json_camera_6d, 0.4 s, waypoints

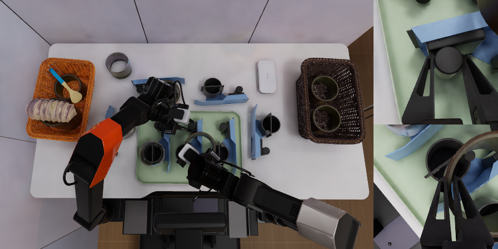R 15 107 713, -45 -20 87, 62 -77 14, 5. L 13 6 810, 77 32 56, -26 95 -19, 26. Camera 847, -1 -20 -98
{"right": {"position": [0.015, 0.107, 0.713], "rotation": [-0.642, -0.604, -0.472, 0.620, -0.771, 0.143], "gripper": 0.005}, "left": {"position": [0.013, 0.006, 0.810], "rotation": [0.587, 0.000, -0.810, -0.259, 0.947, -0.187], "gripper": 0.026}}

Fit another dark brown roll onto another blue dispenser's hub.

{"right": {"position": [-0.011, 0.116, 0.713], "rotation": [-0.678, -0.555, -0.482, 0.558, -0.815, 0.154], "gripper": 0.000}, "left": {"position": [0.013, 0.006, 0.810], "rotation": [0.587, 0.000, -0.809, -0.259, 0.948, -0.187], "gripper": 0.000}}
